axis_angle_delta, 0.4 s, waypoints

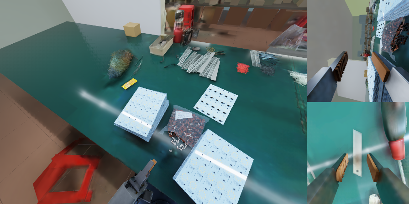R 551 -793 30, 22 -19 -96, -66 -75 0, 32. L 314 43 149, 81 -56 16, 13 -9 -99, 40. Base. Head 8 56. Camera 302 5 520, 55 13 -82, 11 -99 -8

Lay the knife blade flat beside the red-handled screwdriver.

right position: -2.5 1.3 8.1; rotation: 0.62 0.78 0.05 0.7; gripper: 5.0
left position: 0.0 0.0 0.0; rotation: -0.86 -0.47 0.20 0.2; gripper: 4.0
base: 0.0 0.0 0.1
